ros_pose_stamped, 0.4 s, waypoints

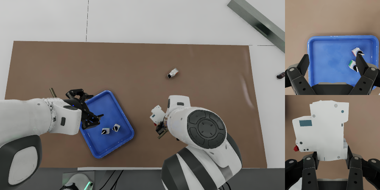R 431 -113 184, 0 1 -100, 66 -75 0, 46. L 490 187 249, 17 -32 -93, -86 -50 1, 87. Camera 461 9 751, 15 -2 -99, 0 -100 2
right_pose: {position: {x: 0.4313, y: -0.1127, z: 0.1840}, orientation: {x: -0.936, y: -0.353, z: -0.003, w: 0.003}}
right_gripper: {position: 0.0464}
left_pose: {position: {x: 0.4904, y: 0.1867, z: 0.2491}, orientation: {x: 0.852, y: -0.489, z: 0.157, w: 0.098}}
left_gripper: {position: 0.0874}

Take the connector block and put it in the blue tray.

right_pose: {position: {x: 0.4800, y: -0.0368, z: 0.1964}, orientation: {x: -0.747, y: -0.665, z: 0.002, w: 0.001}}
right_gripper: {position: 0.0059}
left_pose: {position: {x: 0.4796, y: 0.1212, z: 0.2178}, orientation: {x: 0.754, y: -0.603, z: 0.202, w: 0.164}}
